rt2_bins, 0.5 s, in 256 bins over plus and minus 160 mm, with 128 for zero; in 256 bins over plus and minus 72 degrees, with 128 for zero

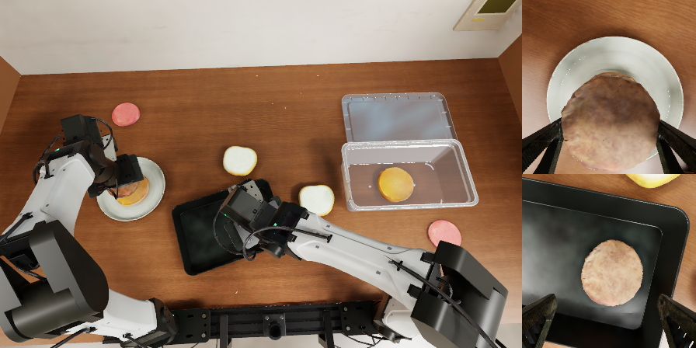R 227 41 83, 32 21 -92, 46 -89 -5, 91. L 350 375 80, 22 14 -97, 35 -94 -6, 80. Camera 67 26 789, 37 -1 -93, -5 -100 -1

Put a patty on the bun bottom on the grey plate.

0 128 128 129 128 128 128 1 128 128 128 128 128 128 45
